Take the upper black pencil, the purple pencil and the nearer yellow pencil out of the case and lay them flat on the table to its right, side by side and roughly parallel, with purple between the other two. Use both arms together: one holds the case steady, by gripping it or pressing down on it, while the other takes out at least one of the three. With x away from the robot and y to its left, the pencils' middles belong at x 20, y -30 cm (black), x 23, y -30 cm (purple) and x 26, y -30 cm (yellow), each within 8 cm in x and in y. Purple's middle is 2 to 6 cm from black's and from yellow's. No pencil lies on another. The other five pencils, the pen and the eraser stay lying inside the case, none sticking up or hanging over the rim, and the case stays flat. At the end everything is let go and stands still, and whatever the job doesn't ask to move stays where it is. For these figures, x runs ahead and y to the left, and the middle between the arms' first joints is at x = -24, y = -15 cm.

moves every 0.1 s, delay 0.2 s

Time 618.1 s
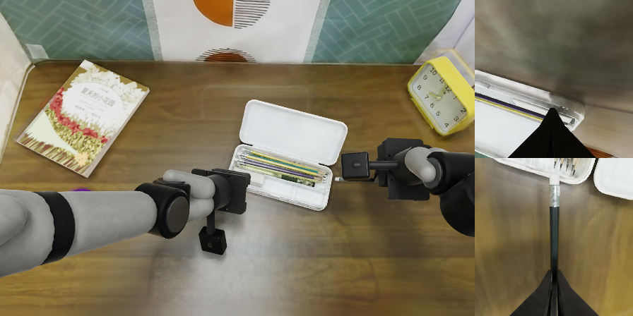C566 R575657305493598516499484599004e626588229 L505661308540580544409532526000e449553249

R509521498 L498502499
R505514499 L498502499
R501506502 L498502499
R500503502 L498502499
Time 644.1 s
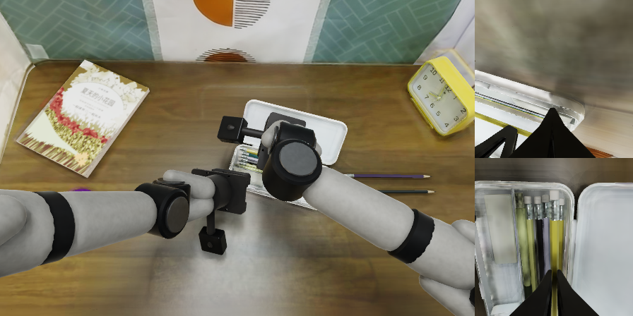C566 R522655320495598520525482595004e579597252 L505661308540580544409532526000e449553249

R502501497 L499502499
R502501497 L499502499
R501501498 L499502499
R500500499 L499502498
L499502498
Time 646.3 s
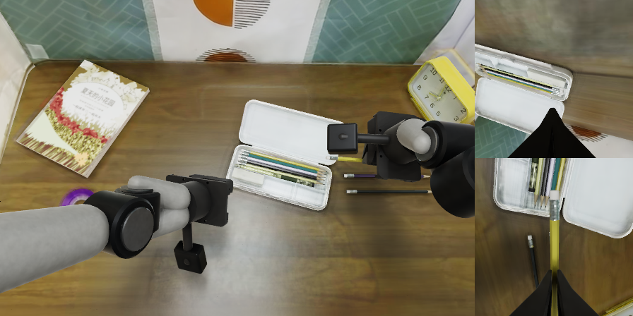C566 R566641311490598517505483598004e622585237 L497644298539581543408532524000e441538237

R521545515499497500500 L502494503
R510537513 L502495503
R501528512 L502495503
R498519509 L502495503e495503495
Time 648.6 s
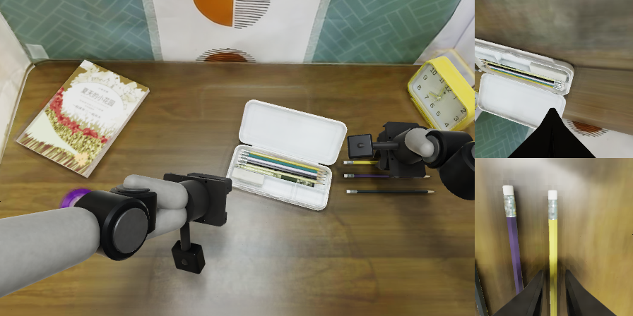C566 R577664320490598516500484599019e620593234 L497642298539581544408531525000e438538234

R501488500
R502474496
R507463492
R510458491500500499540
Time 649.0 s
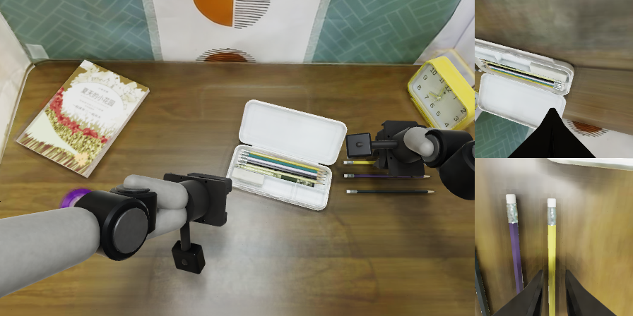C566 R576658319489598516499483599019e623590233 L497642298539581543408531525000e438538234

R512461489500501499540
R511471486498501499526
R510478487498500499506
R508485490
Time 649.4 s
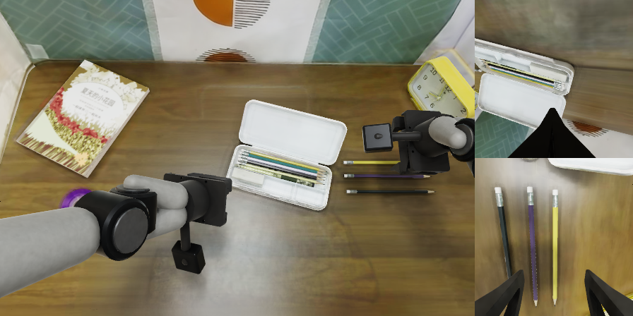C566 R579644315489598517499483599059e628583231 L497642298539581543408531525000e438538234

R507489493
R505495495
R503497497
R502499498
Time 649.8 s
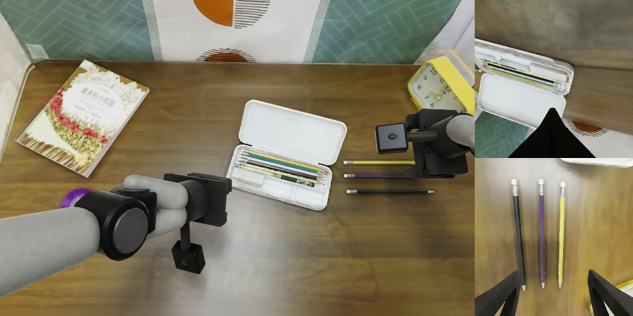C566 R580641313489598517499483598059e630580229 L497642298539581543408531525000e438538234

R501499498
R501499498
R501499498
R502499498
hold
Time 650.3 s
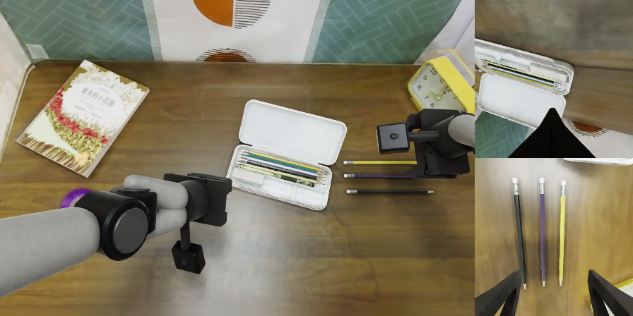C566 R581641313489598516499483599059e631580229 L497642298539581543408531525000e438538234

hold
hold
hold
hold
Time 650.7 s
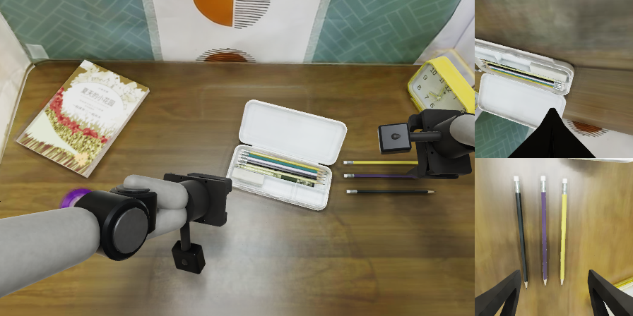C566 R581641313490598516499484599059e631579229 L497642298539581543408531525000e438538234

hold
hold
hold
hold
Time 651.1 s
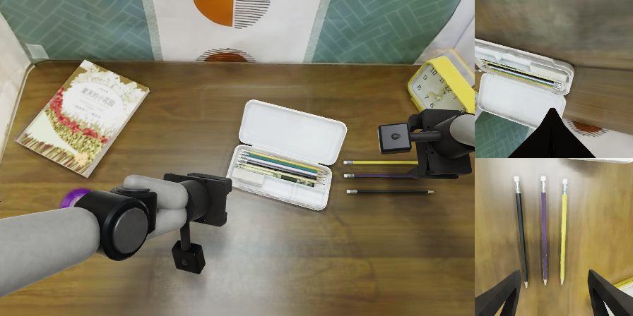C566 R581641313490598516499484599059e631579229 L497642298539581543408531525000e438538234

hold
hold
hold
hold
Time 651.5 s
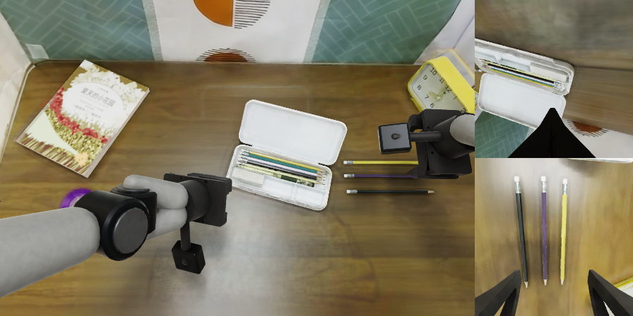C566 R581641313490598516499484599059e631579229 L497642298539581543408531525000e438538234

hold
hold
hold
hold
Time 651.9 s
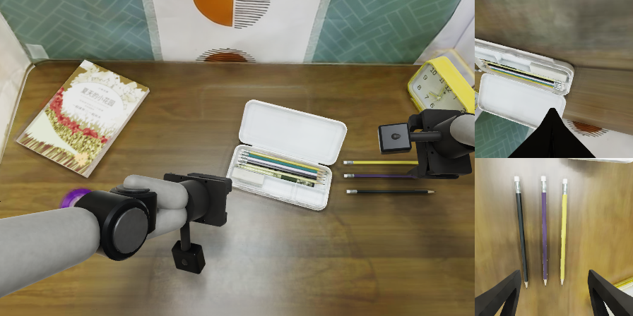C566 R581641313490598516499484599059e631579229 L497642298539581543408531525000e438538234

done
